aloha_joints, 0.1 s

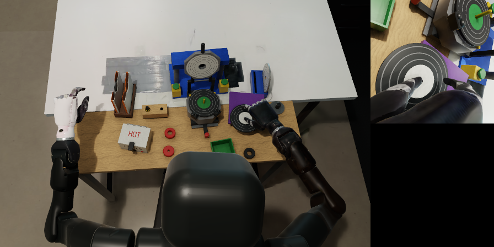R joints -33 -41 31 -2 -39 2 16, 508 -171 83, 33 51 -80, 74 39 55, 32, tips -19 82 182, -20 131 191, -27 87 128, -44 92 126, -64 97 121. L joints -12 43 10 -12 28 7 0, 481 395 239, 83 -36 -43, 53 25 81, 24, tips -2 103 163, -4 152 168, 13 111 115, 30 104 112, 46 110 111. Camera -16 42 1180, 40 1 -92, 5 -100 1
[-0.208, 0.745, 0.180, -0.202, 0.493, 0.129, -0.001, 0.26, -0.002, 0.103, 0.163, -0.004, 0.152, 0.168, 0.013, 0.111, 0.115, 0.030, 0.104, 0.112, 0.046, 0.110, 0.111, -0.571, -0.724, 0.545, -0.036, -0.687, 0.033, 0.287, 0.31, -0.019, 0.082, 0.182, -0.020, 0.131, 0.191, -0.027, 0.087, 0.128, -0.044, 0.092, 0.126, -0.064, 0.097, 0.121]

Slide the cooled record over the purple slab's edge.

[-0.208, 0.745, 0.180, -0.202, 0.493, 0.129, -0.001, 0.33, -0.002, 0.104, 0.163, -0.004, 0.151, 0.168, 0.013, 0.111, 0.115, 0.030, 0.104, 0.112, 0.046, 0.110, 0.111, -0.565, -0.726, 0.550, -0.033, -0.688, 0.033, 0.296, 0.37, -0.019, 0.083, 0.182, -0.020, 0.131, 0.191, -0.027, 0.087, 0.128, -0.044, 0.092, 0.126, -0.064, 0.097, 0.121]
